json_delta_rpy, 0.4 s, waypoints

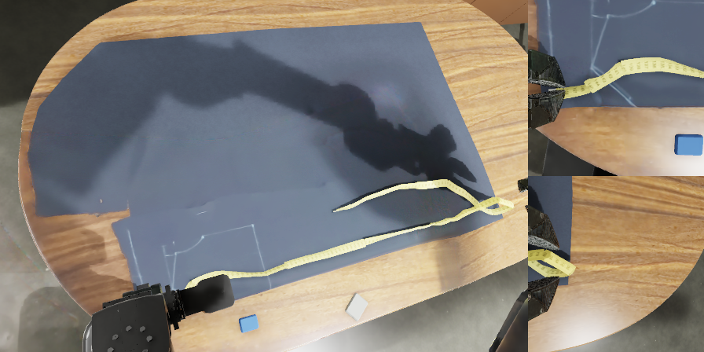R 309 -730 102, 13 -41 -90, -98 -20 -5, 33. L 137 135 18, 1 -15 -99, -98 -18 2, 3. Camera 146 195 848, 27 -32 -91, -10 -95 31

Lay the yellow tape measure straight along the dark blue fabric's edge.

{"right": {"position": {"x": -0.1, "y": 0.0, "z": 0.0}, "rotation": {"roll": 0.3, "pitch": 0.0, "yaw": -0.1}, "grip": 0.36}, "left": {"position": {"x": 5.6, "y": 5.1, "z": 0.8}, "rotation": {"roll": 0.0, "pitch": -0.2, "yaw": -0.9}, "grip": 0.00}}
